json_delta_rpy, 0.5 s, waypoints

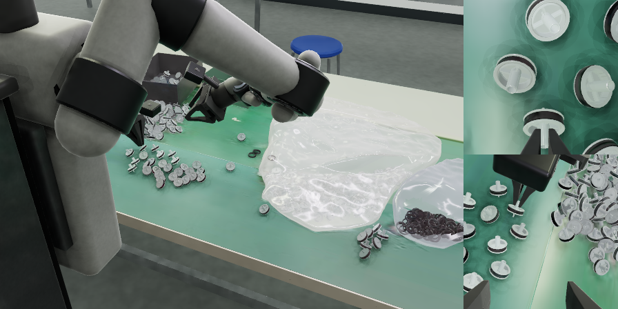R 447 7 146, -6 83 -56, 93 25 27, 41. L 422 160 29, 0 -35 -94, -100 4 -2, 4. Camera -441 -506 692, 76 34 -55, 41 -91 0

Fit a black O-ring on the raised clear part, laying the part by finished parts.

{"right": {"position": {"x": -0.1, "y": -2.2, "z": 1.1}, "rotation": {"roll": -0.2, "pitch": 0.1, "yaw": -0.1}, "grip": 0.47}, "left": {"position": {"x": 0.3, "y": 0.3, "z": -0.2}, "rotation": {"roll": 0.3, "pitch": 0.1, "yaw": -0.3}, "grip": 0.00}}
